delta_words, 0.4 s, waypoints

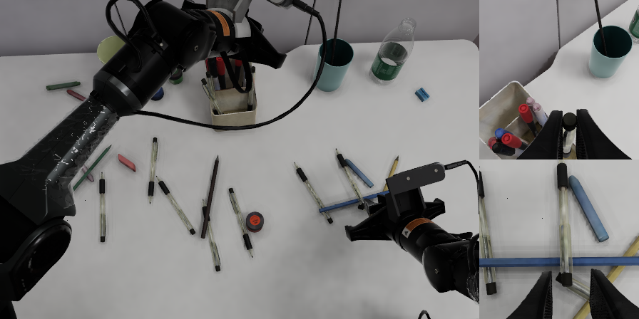R 241 759 237, -17 77 61, 96 -1 28, 20. L 21 553 444, 42 70 58, 81 0 -58, 8. Camera 838, 0 92 39, 100 0 0

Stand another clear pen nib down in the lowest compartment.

R left 8 down 40 away 22 tipnear 10 cw 2 tipright 2 open 1 L right 1 down 60 away 2 tipaway 0 close 8
